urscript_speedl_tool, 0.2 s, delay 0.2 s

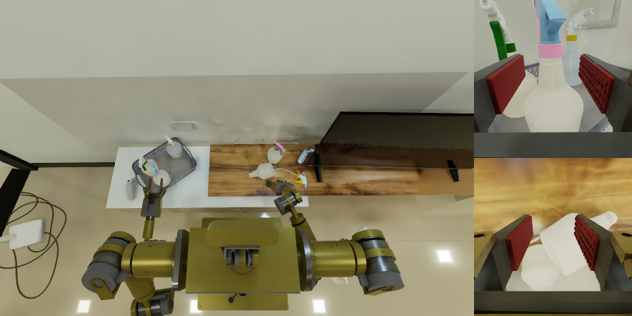R 181 1321 415, -15 88 46, -99 -16 -2, 43. L -474 1288 416, 0 4 100, 100 5 0, 53. Camera 1410, -2 92 39, 100 2 0

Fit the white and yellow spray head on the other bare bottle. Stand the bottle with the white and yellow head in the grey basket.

speedl(in_tool([0.012, -0.087, 0.041, 0.01, 0.23, -0.97]), a=5) # right
rq_move(116) # right
speedl(in_tool([0.000, 0.000, 0.000, 0.00, 0.00, 0.00]), a=5) # left
rq_move(85) # left
